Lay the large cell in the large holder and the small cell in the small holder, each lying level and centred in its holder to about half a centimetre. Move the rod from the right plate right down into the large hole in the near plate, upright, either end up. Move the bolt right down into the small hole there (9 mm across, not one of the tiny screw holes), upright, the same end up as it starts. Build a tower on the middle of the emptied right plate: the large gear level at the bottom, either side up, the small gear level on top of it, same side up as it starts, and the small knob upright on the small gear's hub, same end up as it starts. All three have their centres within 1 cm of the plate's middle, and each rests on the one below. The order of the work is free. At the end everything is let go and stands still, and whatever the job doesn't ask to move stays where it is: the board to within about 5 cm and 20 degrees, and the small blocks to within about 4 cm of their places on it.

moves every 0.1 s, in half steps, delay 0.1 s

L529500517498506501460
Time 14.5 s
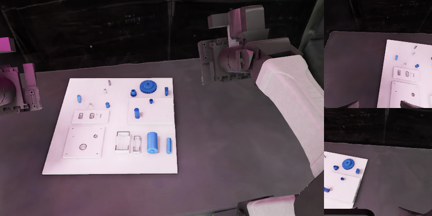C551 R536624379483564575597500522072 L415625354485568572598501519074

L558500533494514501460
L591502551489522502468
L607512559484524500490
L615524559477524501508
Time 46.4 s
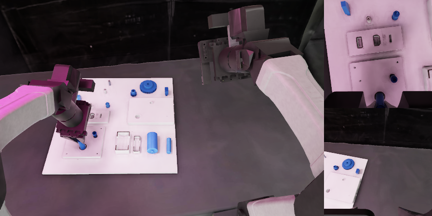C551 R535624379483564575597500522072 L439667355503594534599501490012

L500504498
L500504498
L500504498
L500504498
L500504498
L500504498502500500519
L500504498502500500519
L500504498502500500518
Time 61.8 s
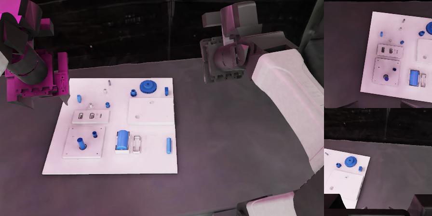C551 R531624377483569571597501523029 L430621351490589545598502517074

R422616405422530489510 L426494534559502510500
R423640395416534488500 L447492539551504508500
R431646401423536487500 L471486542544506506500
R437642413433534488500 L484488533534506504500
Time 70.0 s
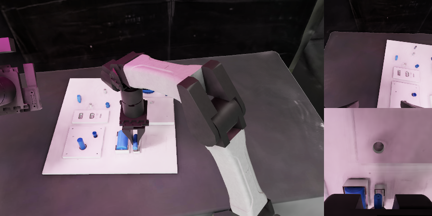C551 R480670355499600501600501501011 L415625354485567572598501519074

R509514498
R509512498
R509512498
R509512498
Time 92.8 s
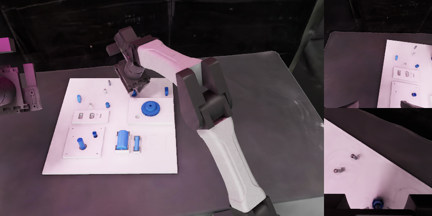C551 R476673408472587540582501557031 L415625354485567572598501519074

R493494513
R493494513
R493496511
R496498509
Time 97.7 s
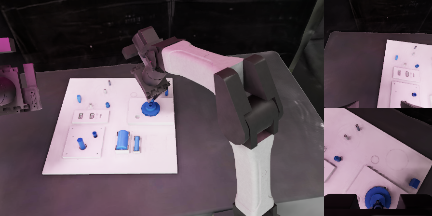C551 R491659390472586542583501556017 L415625354485567572598501519074

hold
R500506498
R500506498
R501506496
R501506496
R500506498
R500506498
R500506498
R500506498
R502506499
R502506499
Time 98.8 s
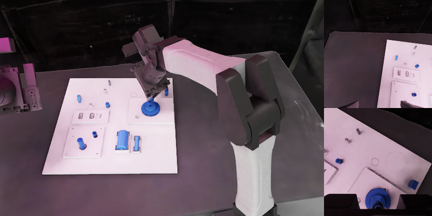C551 R491658390471585543583501555017 L415625354485567572598501519074

R502506499
R502506499
R500506498
R500504498
R500504498
R502504499
R500514498
R500520498
R498520500
R497518505
R494516509
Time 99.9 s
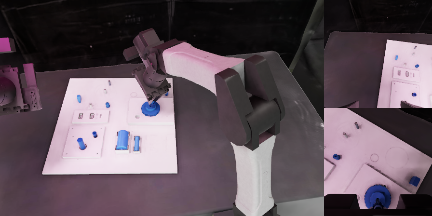C551 R492661388472587541583500555017 L415625354485567572598501519074

R493518511
R493518511
R493516511
R491510510
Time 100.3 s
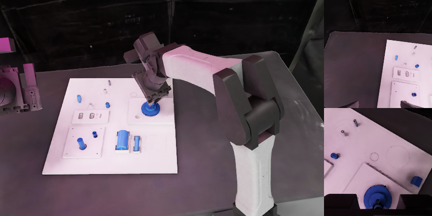C551 R492664388472587541584500555017 L415625354485567572598501519074

R491504510
R493502511
R494502509
R494502509
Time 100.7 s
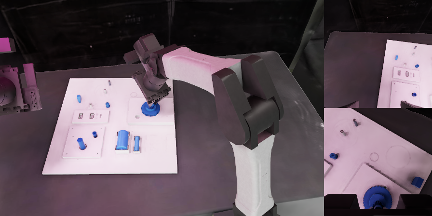C551 R491664389472587542584500555017 L415625354485567572598501519074

R494502507
R496502507
R497502505
hold
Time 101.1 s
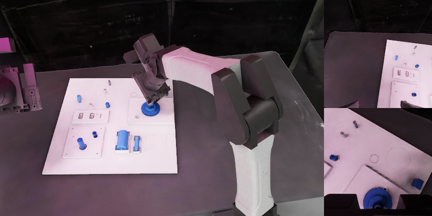C551 R491664389472586543584500555016 L415625354485567572598501519074

hold
hold
hold
R500500500498500500518
R500502500498500500519
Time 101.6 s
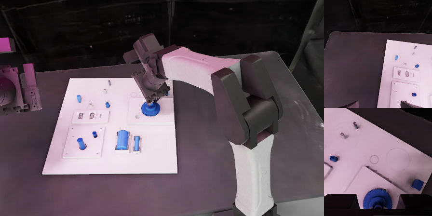C551 R491664390471586543584500555017 L415625354485567572598501519074

R500500498498500500518
R498496500
R500486500
R500486500
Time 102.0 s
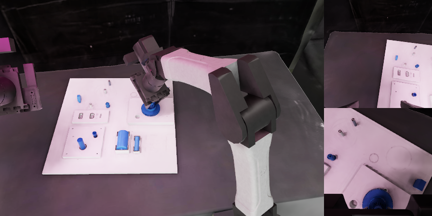C551 R491666390472587542584500555034 L415625354485567572598501519074

R498486500
R498486500
R498460500
R500434500
R500426500
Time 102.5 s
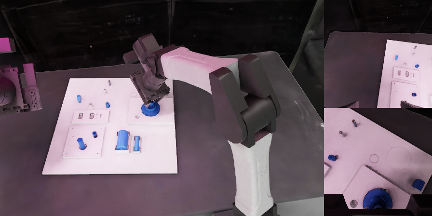C551 R491664390472587542584500555034 L415625354485567572598501519074

R503434497
R474450490500494500500
R441458490498488500500
R404488495500482500495
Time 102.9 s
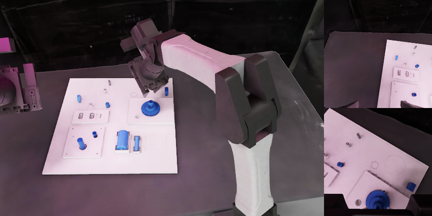C551 R488653392470585544583501555034 L415625354485567572598501519074

R380532496498478500495
R383580488493478494500
R391598492491480494500
R412586497495484495500
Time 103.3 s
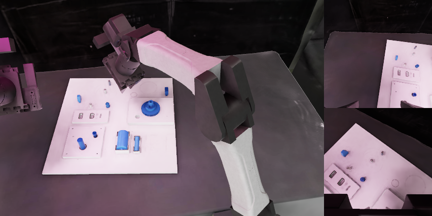C551 R469654393464583542576501565028 L415625354485567572598501519074

R427568503500486500500
R450546504501490502500
R459536509503492503500
R469528511505494503500
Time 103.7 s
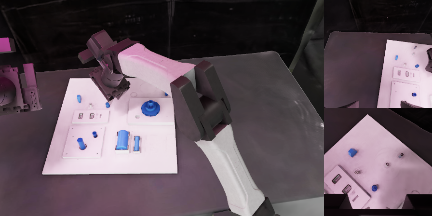C551 R460664392464585537573501569028 L415625354485567572598501519074

R476526506503496503500
R483522504
R485522501
R488524499
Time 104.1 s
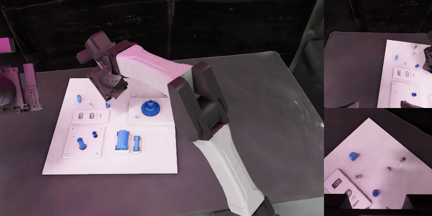C551 R458665393462584539572501569028 L415625354485567572598501519074

R488524499
R488524499
R488524499
R490522498
R495516497
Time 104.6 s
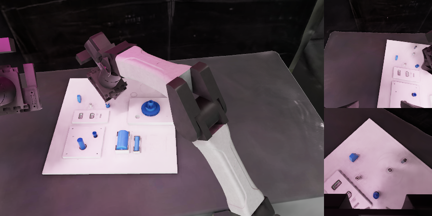C551 R457666393462584539572501569028 L415625354485567572598501519074

R499506498
hold
R502502499
R505502497
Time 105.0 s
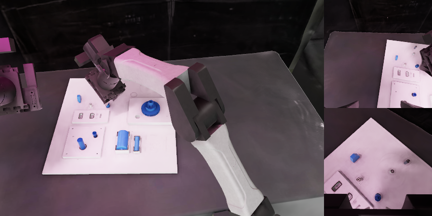C551 R456667393461584539572501570028 L415625354485567572598501519074

R502502499
hold
hold
hold
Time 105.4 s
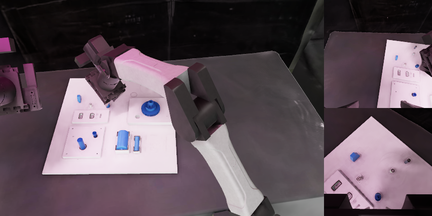C551 R456668393462584538571501570028 L415625354485567572598501519074

R497508505
R491516510
R488522514
R486518515
R486510515
R486502517505500503500
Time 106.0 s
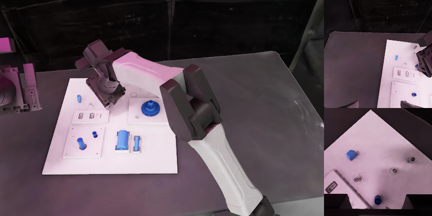C551 R456673393463585537571501570028 L415625354485567572598501519074

R484498517505500505500
R484504517505500503500
R484508517
R486506515
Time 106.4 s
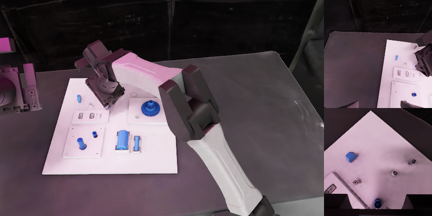C551 R455673394463585537571501570028 L415625354485567572598501519074

R489504512
R491496510
R492494508
R492494508
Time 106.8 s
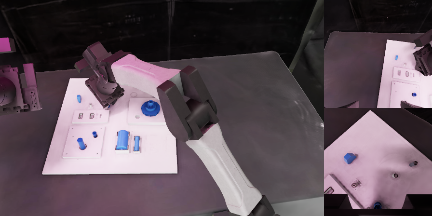C551 R454675395462585537571500570028 L415625354485567572598501519074

R494494507
R495494505
R497496503
hold
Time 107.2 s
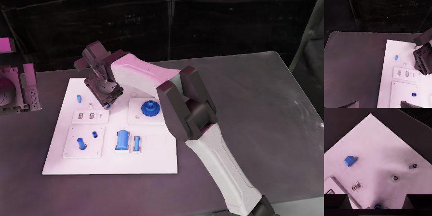C551 R453674396462584538571500570028 L415625354485567572598501519074

hold
hold
R499502498500500500472
R500500500500500500472
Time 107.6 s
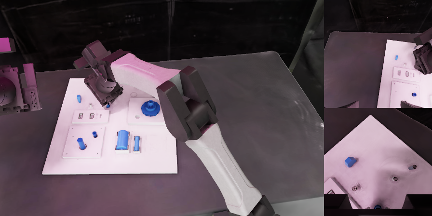C551 R453674396461584538571500570015 L415625354485567572598501519074

R500502500500500500485
R500502500498500500491
R500502500500500500491
R502502500498500500491
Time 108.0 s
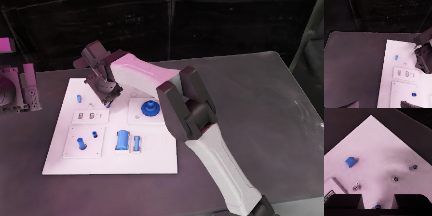C551 R453674396461584539571500570010 L415625354485567572598501519074

R502464499
R502428499
R531400493498504500491
R561392484499508498491
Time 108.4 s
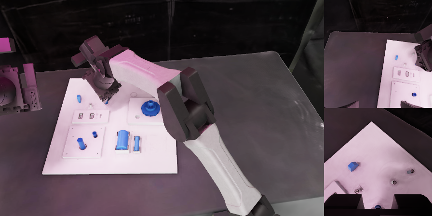C551 R451668398460583540571500570010 L415625354485567572598501519074

R606406470493514494491
R629400469495518495491
R645406478498522500491
R646418484501524502491
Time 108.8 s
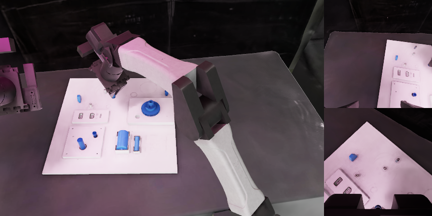C551 R463657393464585539574500568010 L415625354485567572598501519074

R632454483501522502491
R610482488503520503491
R578500492505514505491
R557506495505510505491
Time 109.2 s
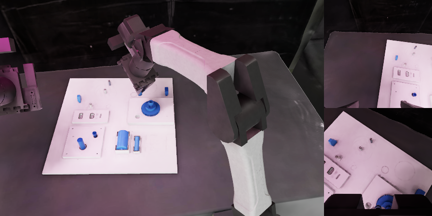C551 R484653390470586541581500559010 L415625354485567572598501519074

R534496502509508506491
R523486508511506507491
R512476509510504509491
R510474509510504509491
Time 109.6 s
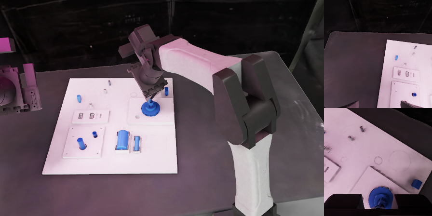C551 R489658389471587541582500557010 L415625354485567572598501519074

R511472507509504506491
R512472503507504506491
R512472503507504506491
R512472503507504506491
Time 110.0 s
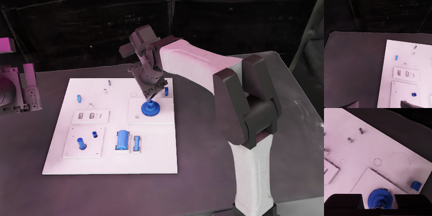C551 R489658390471586542583500556010 L415625354485567572598501519074

R514472501507504504491
R510474502505502503491
R505482503
R502496500
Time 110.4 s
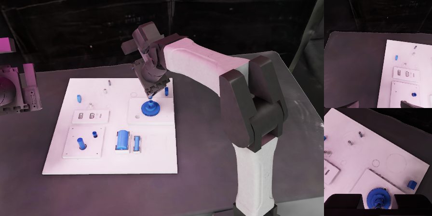C551 R490655390469584545583500556010 L415625354485567572598501519074

R502506499
R500506498
R500506498
R500506498
R500506498
R500504498
R500504498
R500504498
R500504498
R500504498
R500504498
R500504498
R500504498
R500504498
R500504498
R500504498
R500504498
R500514500
R500522500
R500524502
R497524505
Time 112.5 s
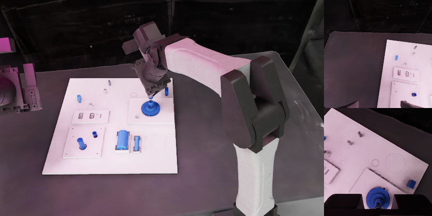C551 R491656389470585544583500555010 L415625354485567572598501519074

R496520509
R495520511
R493520511
R493516513
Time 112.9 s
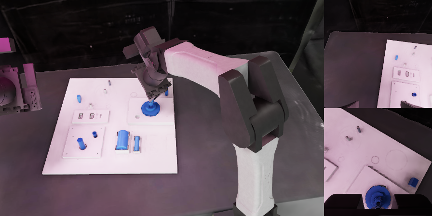C551 R491659389471585543583500556010 L415625354485567572598501519074

R493512513
R493508513
R493504511
R493504511
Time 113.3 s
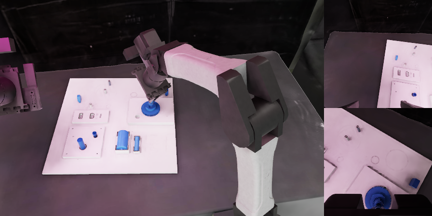C551 R491660389470585544583500556010 L415625354485567572598501519074

R496504509
R496504509
R496504507
R497504505
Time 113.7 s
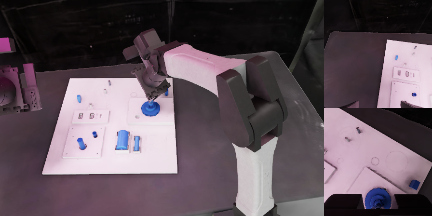C551 R491660390470584545583500556010 L415625354485567572598501519074

R500504502
hold
hold
R502504499
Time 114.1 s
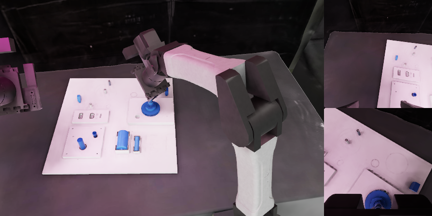C551 R490660390469584545583500556010 L415625354485567572598501519074

R502504499
R502502499
R502504499
R502502499
R502502499
hold
R502502499
hold
hold
R502502499
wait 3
R500502498498500500519
R500502498498500500519
R501502496498500500517
R498492500
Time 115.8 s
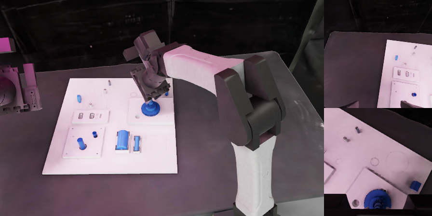C551 R491663390471586543583501556030 L415625354485567572598501519074

R495482503
R495480505505500503500
R495480505505500503500
R495480505505500503500
R495442505505500503500
R495404505505500503500
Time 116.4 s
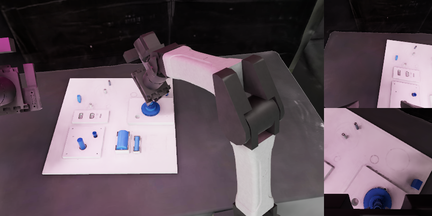C551 R491663389471586542583501556026 L415625354485567572598501519074

R503362503507502504500
R515344496507504504500
R557348477509512504500
R593362463510520502500
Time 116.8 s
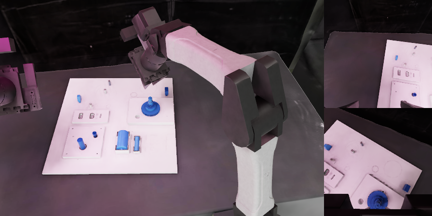C551 R490643392468582548583501555026 L415625354485567572598501519074

R631396451512528503540
R646420451516534504540
R648458449515536506534
R640480458517536506513
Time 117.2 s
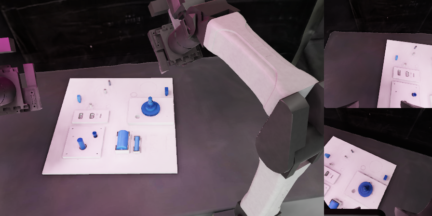C551 R513622384473574561591499542071 L415625354485567572598501519074

R618500473517530506500
R596508486521526507500
R566512500519518507500
R544510506517512506500
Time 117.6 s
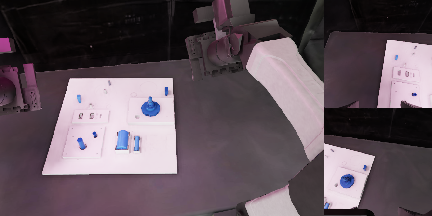C551 R531623378481570569596499527073 L415625354485567572598501519074

R521506513513506505500
R511504515511502505500
R501504513508500502500
R498504510506498501500
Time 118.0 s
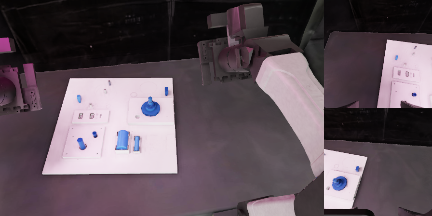C551 R536624377484566573598500522073 L415625354485567572598501519074

R496502509506498501500
R496502507
R496502507
R496500507
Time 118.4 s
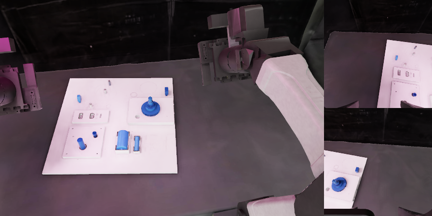C551 R536624378484565574598500522073 L415625354485567572598501519074

R497502505
R497502503
hold
hold
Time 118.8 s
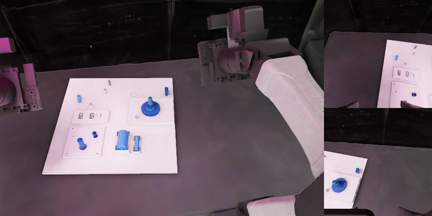C551 R535625378483565575598500522073 L415625354485567572598501519074

hold
hold
hold
hold
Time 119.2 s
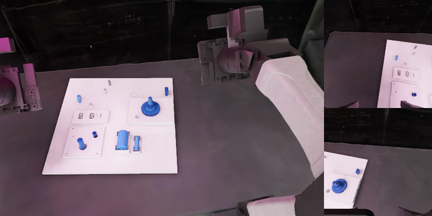C551 R535624379483564575597500522073 L415625354485567572598501519074

hold
hold
hold
hold
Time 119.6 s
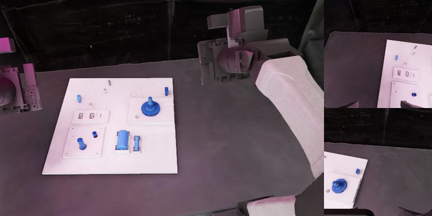C551 R535625379483564575597500522073 L415625354485567572598501519074

hold
hold
hold
hold
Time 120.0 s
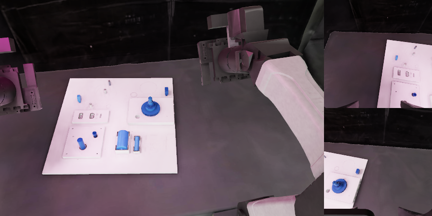C551 R535625379483564575597500522073 L415625354485567572598501519074

hold
hold
hold
hold
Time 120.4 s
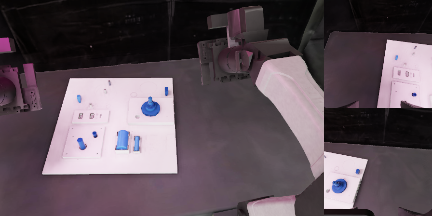C551 R535625379483564575597500522073 L415625354485567572598501519074

done
